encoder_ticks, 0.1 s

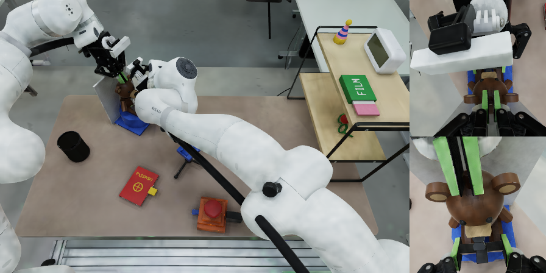R joints 54 51 -17 -63 44 146 -42, 635 238 117, 29 58 -76, 88 -48 -3, 59. L joints 10 29 -16 -67 -14 88 115, 658 281 214, -18 -36 -92, -88 48 -1, 9. Camera -2 3 879, 53 -2 -85, 0 -100 2
2668,2624,1851,1327,2547,3709,1568,59,2163,2384,1868,1282,1893,3052,3356,9

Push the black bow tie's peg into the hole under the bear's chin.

2667,2647,1848,1359,2543,3710,1581,19,2160,2382,1862,1273,1884,3049,3358,0
